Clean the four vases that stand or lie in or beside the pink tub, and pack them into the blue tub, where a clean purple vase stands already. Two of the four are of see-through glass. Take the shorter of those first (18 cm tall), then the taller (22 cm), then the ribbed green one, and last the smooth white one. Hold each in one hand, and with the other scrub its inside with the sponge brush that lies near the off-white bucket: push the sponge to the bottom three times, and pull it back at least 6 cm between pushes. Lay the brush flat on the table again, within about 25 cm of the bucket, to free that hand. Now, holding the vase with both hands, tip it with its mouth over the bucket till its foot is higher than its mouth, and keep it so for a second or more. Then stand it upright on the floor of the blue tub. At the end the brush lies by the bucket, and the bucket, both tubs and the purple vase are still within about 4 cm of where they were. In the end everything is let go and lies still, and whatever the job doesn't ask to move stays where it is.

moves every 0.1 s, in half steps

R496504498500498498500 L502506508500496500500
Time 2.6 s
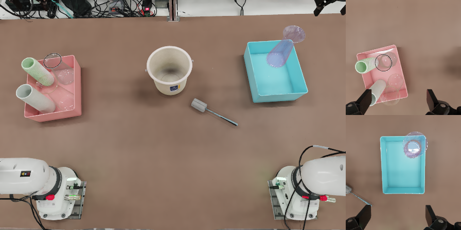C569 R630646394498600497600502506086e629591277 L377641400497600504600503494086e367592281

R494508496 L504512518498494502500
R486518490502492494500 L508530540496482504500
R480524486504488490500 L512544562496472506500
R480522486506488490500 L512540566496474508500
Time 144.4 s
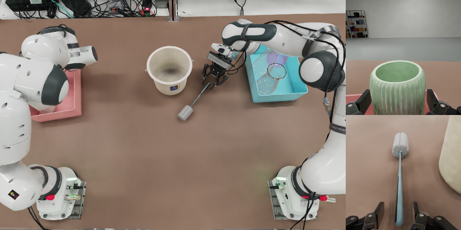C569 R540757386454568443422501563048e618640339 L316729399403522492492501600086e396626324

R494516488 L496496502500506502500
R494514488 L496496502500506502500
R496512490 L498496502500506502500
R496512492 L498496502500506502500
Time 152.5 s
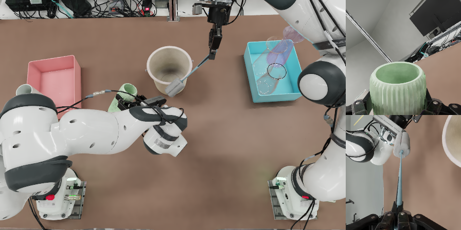C569 R533672371489571430499570571001e604621323 L440709355430505571557564552073e421614277

R498474486498518472499 L574540446486504520490
R500480492498516478499 L556534456490500518490
R494480488498518478499 L560536454490502518490
R490480486498520476499 L562540454490504520490
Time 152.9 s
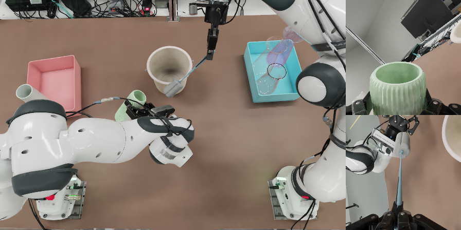C569 R531670368491571430509570571001e602621322 L450713349435506576558568544073e424617275

R490480484498522476499 L562540454488504520490
R476490476498522474499 L558538458490504520490
R468498472498522476499 L548534466494502518490
R468506474498520478499 L536528476496498518490
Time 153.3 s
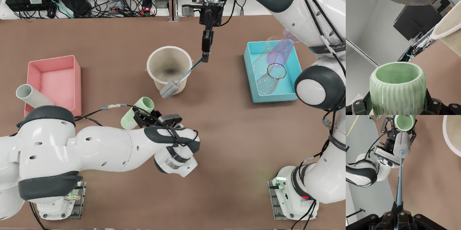C569 R525667364492571430523570568001e600620320 L459718343440508580558573536073e428620272

R470518480500516484499 L522522486498496516490
R478524488500512488499 L512516492498494514490
R486526492500510492499 L506512496500492514490
R492524496500508492499 L504508496500492512490
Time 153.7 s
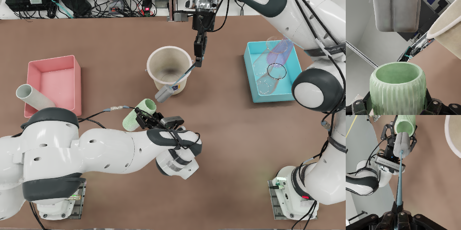C569 R520670361492571430526569568001e598620319 L460719342441508580558574535073e429621272

R494520498500508492499 L504508496500492512490
R500514500500508492499 L504508496500492512490
R498514500500508494499 L502510496500492512490
R496514500500508494499 L502510496500492514490
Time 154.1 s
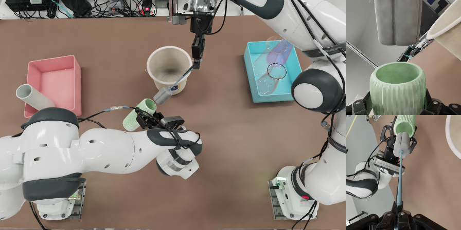C569 R518672360492571430526569567001e598620319 L461719342441508580558573535073e429621272

R496516498500508494499 L502510496500492514490
R496516498500508494499 L502510496500492514490
R498512500500508494499 L502510496500492512490
R502508502500508492499 L502510496500492512490
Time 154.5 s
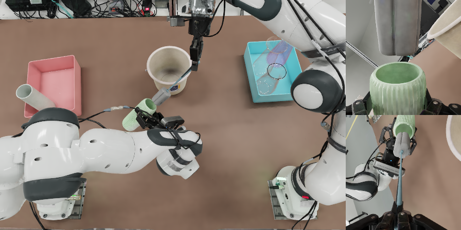C569 R517673359492571430526569567001e597620319 L460719342441507580557574535073e429622272

R506504502500508492499 L504512496500494510490
R506504504500506494499 L502512494500494508490
R508504504500506494499 L502510494500494508490
R508504504500506494499 L502508494500494508490
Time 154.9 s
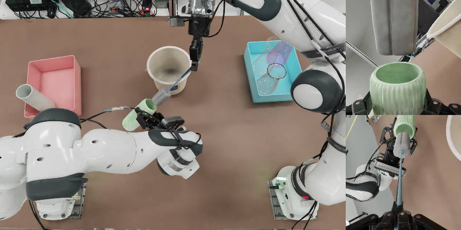C569 R517673359492571430527569567001e597620319 L460719342440506580556575536073e430622272

R508504504500506494499 L502508494500494508490
R508504504500506494499 L502508494500494506490
R508504504500506494499 L504508494500494506490
R508504504500506494499 L504508494500494506490
R506502504500504496499 L502508494500494506490
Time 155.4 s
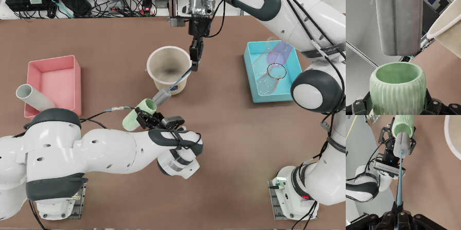C569 R517674359492571430529569566001e597620319 L461719342440506580556575536073e430622272

R504500504 L502508494500494506490
R504500502 L502510494500494508490
R504500502 L502510494500494508490
R504500502 L502510494500494508490
R504500502 L502508494500494506490
R504500502 L502508494500494506490
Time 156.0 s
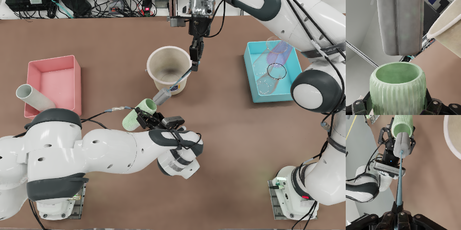C569 R517674359492571430530569566001e597620319 L460719342440506580555575536073e430623272

R504500502 L502510494500494506490
R504500502 L500508494500494504490
R504500502 L500508494498496504490
L500506494498496504490
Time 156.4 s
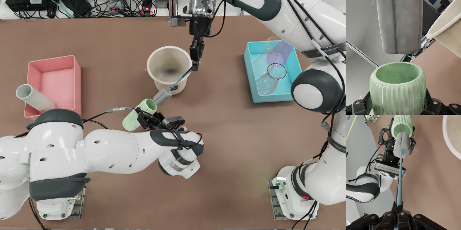C569 R517674360492571430530569566001e598620319 L461719342440505580554575537073e431624272

L500506494498496504490
L500506494498496504490
L500506494
L500506494
R494504500 L500506494
R490508498498498502499 L500506494
R482516496 L498506494
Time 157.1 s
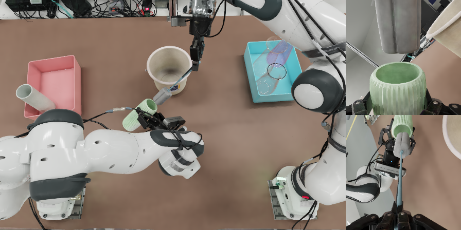C569 R517674359491571430530569566001e598620319 L461719342440505580554576536073e431624272

R474522494496496502499 L498506496
R470528494 L496506496
R466532492 L496504496
R462536494 L496502496
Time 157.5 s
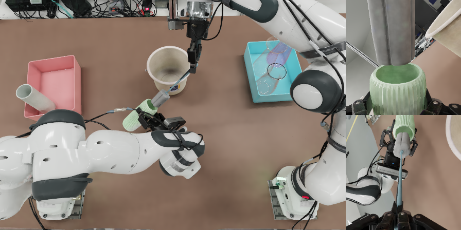C569 R515676358492570429529569566001e597621319 L461720342439504579553577536073e431625272

R462534492 L496502496
R466530494 L494502496
R470526496 L494502496
R474522496 L496502496
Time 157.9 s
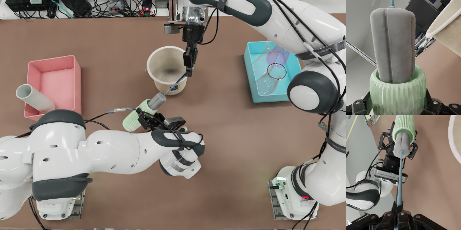C569 R511680356492570429529570566001e595622319 L461720342439504579553577537073e431625272

R474522498 L496502498
R474522496 L496502498
R474524496 L496502498
R476522496 L496502498
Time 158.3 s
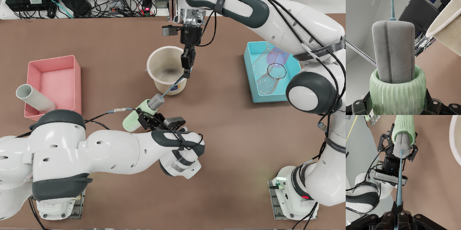C569 R509681356492570429529569566001e595623319 L461720342439504579553577537073e431625272

R482518498 L496502498
R484514500
R488512502
R488510502
R488510502
R488510502
R488510502
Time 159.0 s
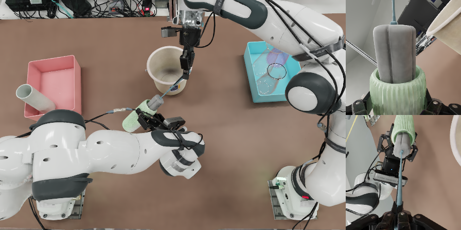C569 R509682355492570429529570566001e594623319 L461720341438505578552577537073e431625272

R488510504
R490506504
R492502504
R494498506
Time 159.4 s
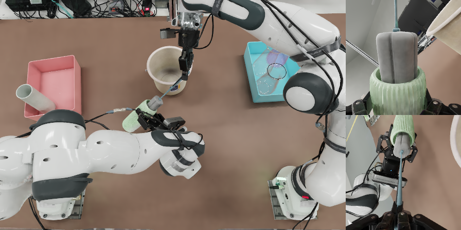C569 R508684355492570429529570565001e593624320 L461720341438505578552577537073e431625272

R496496504
R496496504
R496496504
R496498504
R496498504
R496498504
R496498504
R496496504
R498496504
hold
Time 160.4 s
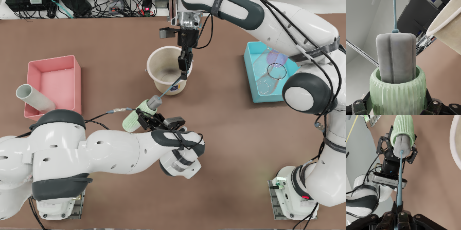C569 R507683355492570429529570566001e593625320 L461720341438505578552577537073e431625272

hold
hold
hold
hold
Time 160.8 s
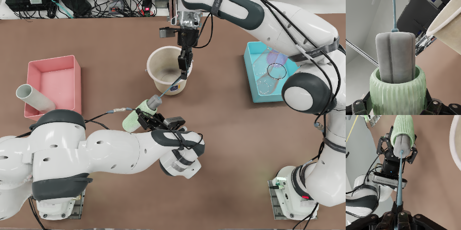C569 R507683356492570429529570566001e593625320 L461720341438505578552577537073e431625272

hold
hold
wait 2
R482518490
R464536482
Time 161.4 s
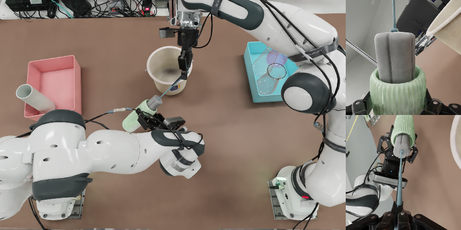C569 R507683355492570429529570565001e593625320 L461720341438505578552577537073e431625272

R444554474
R430566470
R430568470
R430568470
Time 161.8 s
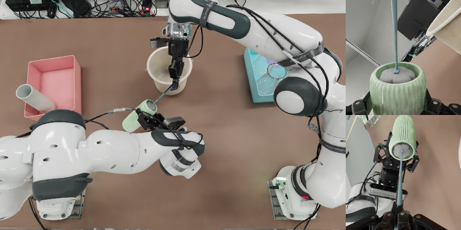C569 R497692350493570428529570565001e588629320 L461720341438505578552577537073e431625272

R432566472
R436562474
R434562474
R432564474
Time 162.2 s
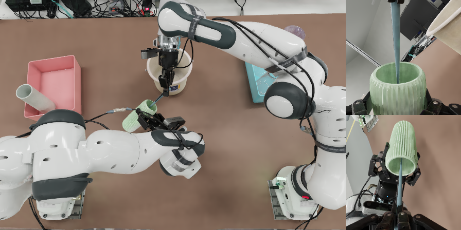C569 R488702345492569428529570565001e583635320 L461720341438505578552577537073e431625272

R438560476
R444552482
R452546486
R468530494
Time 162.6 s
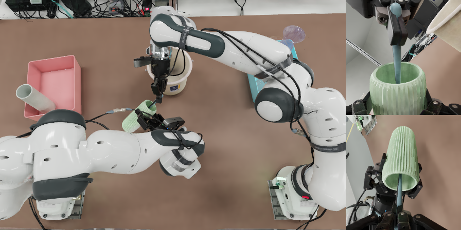C569 R481708342493569428529571564001e578641320 L460721341437505578552577537073e432625272

R478522500 L506494504
R516484516 L510490504
R552450530 L510488504
R584418546 L510488504
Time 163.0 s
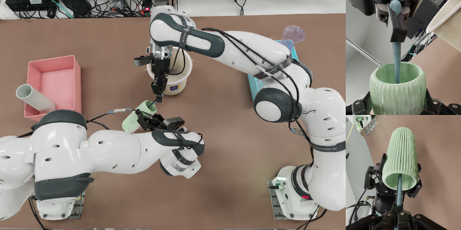C569 R482707344492569428529571564001e579641320 L460721341437505578552577537073e432626272

R612394554 L506488504
R612398548 L502492504
R600412538 L502494502
R550462510504498504499 L502496502
